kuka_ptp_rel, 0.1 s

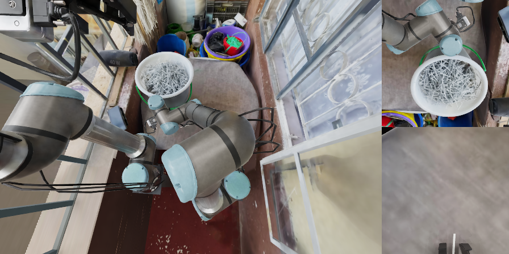R joints 125 -72 120 -137 -90 90, 330 160 17, 0 0 -100, 83 56 0, 15. L joints 1 -106 32 -15 -62 -90, 258 142 714, 47 2 -88, -1 100 2, 88. Camera -21 -46 907, 38 5 -93, 7 -100 -3

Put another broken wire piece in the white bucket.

R: PTP_REL {A1 -0.01, A2 0.11, A3 0.02, A4 -0.14, A5 0.00, A6 0.08}
R: GRIP(14.3)
